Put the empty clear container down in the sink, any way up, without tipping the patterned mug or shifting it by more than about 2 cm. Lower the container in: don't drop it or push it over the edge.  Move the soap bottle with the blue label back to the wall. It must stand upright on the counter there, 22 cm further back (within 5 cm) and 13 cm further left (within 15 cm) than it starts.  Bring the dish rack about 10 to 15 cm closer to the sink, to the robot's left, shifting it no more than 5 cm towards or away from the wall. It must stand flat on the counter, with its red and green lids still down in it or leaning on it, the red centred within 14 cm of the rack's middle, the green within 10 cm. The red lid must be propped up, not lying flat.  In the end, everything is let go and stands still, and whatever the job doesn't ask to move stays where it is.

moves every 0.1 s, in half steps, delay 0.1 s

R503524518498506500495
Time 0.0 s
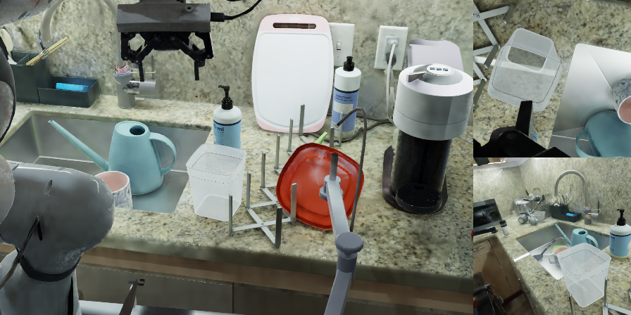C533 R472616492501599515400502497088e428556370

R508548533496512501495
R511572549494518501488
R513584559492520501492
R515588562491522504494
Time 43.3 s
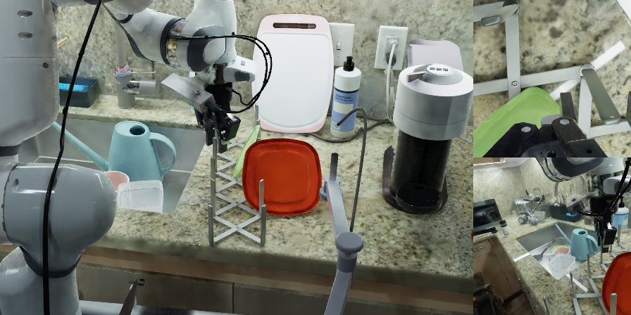C533 R488685551499600500434500575041e439558462

R503476506
R501448506
R498406500500500500511
R490372488498502500511
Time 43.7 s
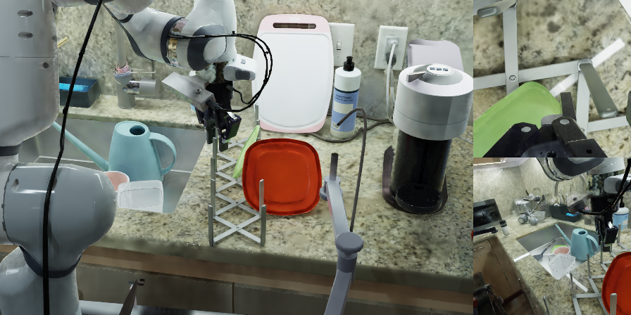C533 R488682553500600501433500574043e439556460

R473352464498504500540
R457346445498504502537
R458388447498504502537
R465434451496504503528
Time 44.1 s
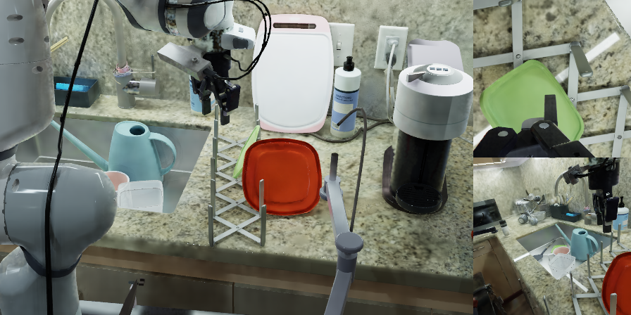C533 R486662551501600501433500574069e438551452

R476474460496504503519
R484496468494502503511
R487500474
R490498479
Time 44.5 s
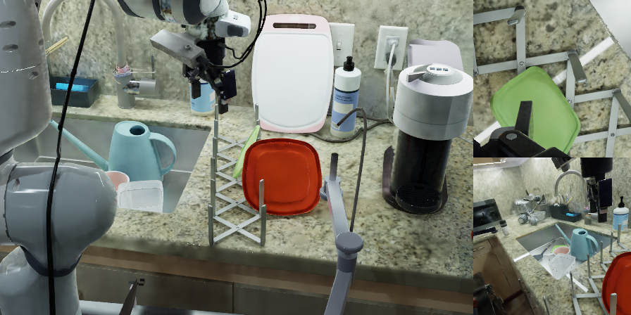C533 R484659548500600501433499575089e438549446

R491494483
R494492489
R495492493
R497494496
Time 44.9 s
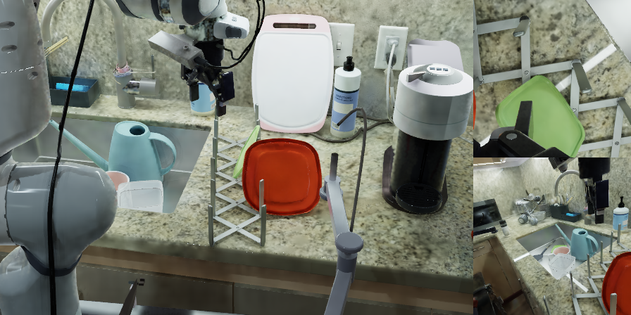C533 R483659546499600499434500575089e438548445

hold
hold
hold
hold
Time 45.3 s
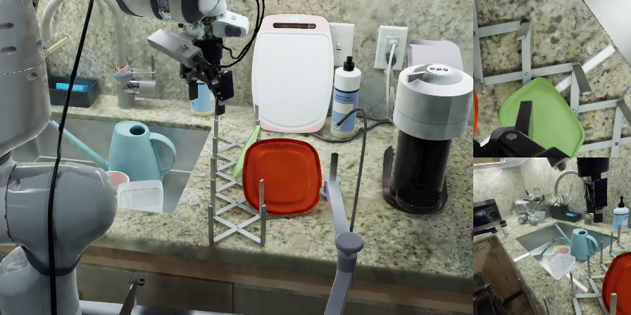C533 R483658546499600499434500575089e438548444

hold
hold
hold
hold
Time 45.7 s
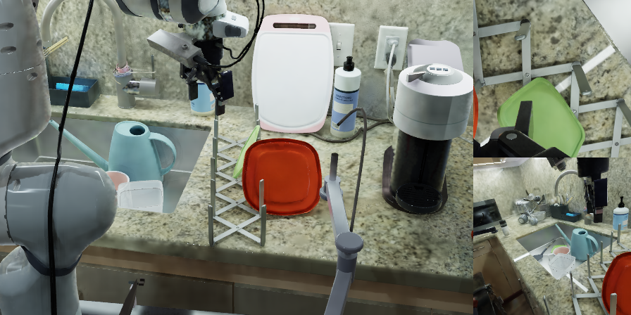C533 R483658546499600499434500575089e438548444

hold
hold
hold
hold
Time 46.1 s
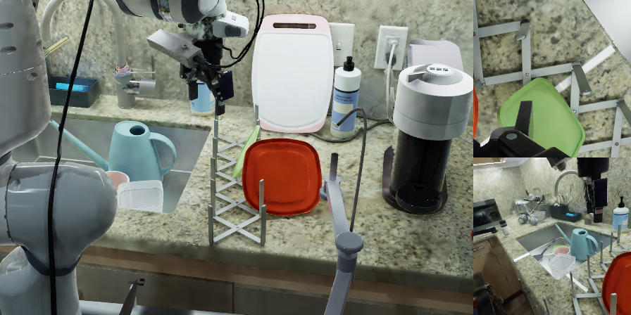C533 R483658546499600499434500575089e438548444

hold
hold
hold
hold
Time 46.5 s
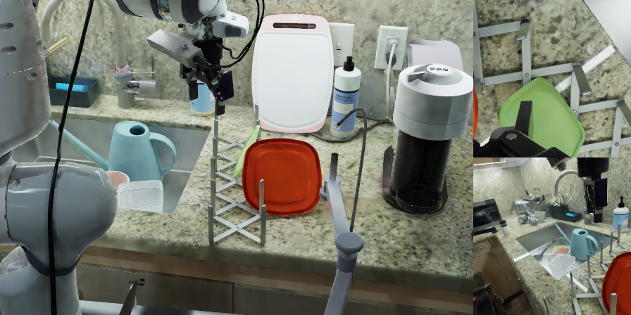C533 R483658546499600499434500575089e438548444

done
